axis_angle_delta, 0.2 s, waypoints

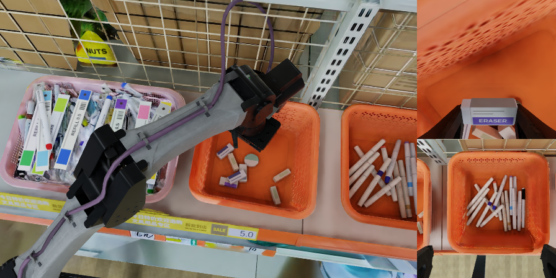R 272 -353 298, 46 1 -89, 1 -100 -1, 90. L 372 -65 62, 15 -11 -98, -49 -87 2, 41. Camera 53 -14 803, 37 5 -93, 13 -99 0

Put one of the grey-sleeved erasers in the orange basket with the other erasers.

left position: 0.3 -0.1 -2.1; rotation: -0.41 0.83 -0.37 1.0; gripper: 3.5
